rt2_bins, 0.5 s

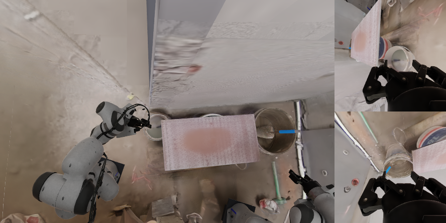R 346 -532 502, 48 1 -88, 0 100 1, 88. L 333 328 283, -2 -73 -69, -34 65 -68, 89. Camera 213 334 1624, 19 -7 -98, 31 -94 13

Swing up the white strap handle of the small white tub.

0 128 128 128 128 128 128 2 128 125 104 127 129 129 0
